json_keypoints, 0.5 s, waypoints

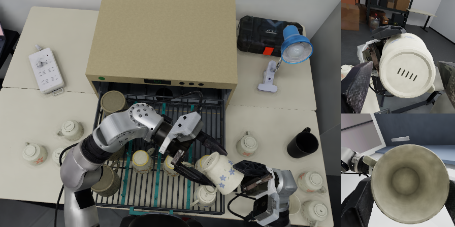R 195 -121 402, -7 83 55, 29 -52 81, 66. L 208 -98 411, -46 -88 -10, -87 43 26, 71. Camera 78 -20 958, 40 3 -92, 7 -100 0
{"right": {"points": [202.6, -220.3, 335.6, 182.1, -98.6, 367.5, 207.0, -142.9, 436.8]}, "left": {"points": [263.5, 7.7, 422.8, 168.7, -78.7, 422.7, 247.2, -117.3, 399.3]}}

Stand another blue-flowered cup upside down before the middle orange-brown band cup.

{"right": {"points": [202.8, -220.3, 335.6, 184.7, -102.7, 373.9, 205.2, -138.9, 430.5]}, "left": {"points": [260.8, 1.7, 421.1, 180.1, -91.9, 417.4, 231.4, -116.9, 402.2]}}
